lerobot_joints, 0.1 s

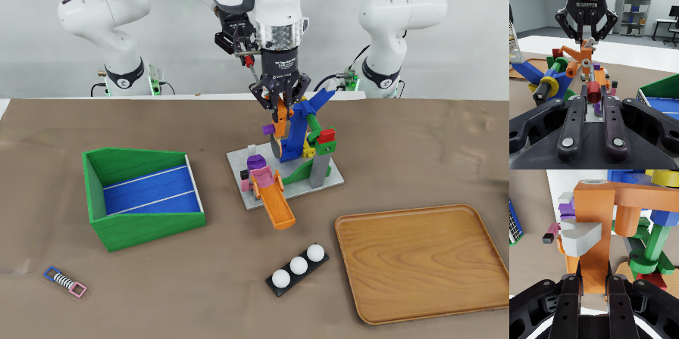R joints 27 1 22 -110 -11 124 -141, 415 44 237, 25 8 -96, -30 95 0, 23. L joints 0 -59 -87 -131 23 121 -107, 225 -29 237, 94 25 -22, 27 -96 4, 18. Camera 1030 -45 896, -58 3 -82, 2 100 2
{"right_j1.pos": 27.2, "right_j2.pos": 1.3, "right_j3.pos": 22.1, "right_j4.pos": -110.3, "right_j5.pos": -11.2, "right_j6.pos": 123.9, "right_j7.pos": -140.7, "right_grip.pos": 26, "left_j1.pos": -0.2, "left_j2.pos": -58.9, "left_j3.pos": -87.0, "left_j4.pos": -131.1, "left_j5.pos": 23.0, "left_j6.pos": 121.2, "left_j7.pos": -106.9, "left_grip.pos": 21}

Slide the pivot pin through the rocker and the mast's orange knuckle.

{"right_j1.pos": 27.2, "right_j2.pos": 1.3, "right_j3.pos": 22.1, "right_j4.pos": -110.3, "right_j5.pos": -11.2, "right_j6.pos": 123.9, "right_j7.pos": -140.7, "right_grip.pos": 0, "left_j1.pos": -1.3, "left_j2.pos": -57.8, "left_j3.pos": -86.8, "left_j4.pos": -131.9, "left_j5.pos": 21.6, "left_j6.pos": 119.8, "left_j7.pos": -106.8, "left_grip.pos": 0}
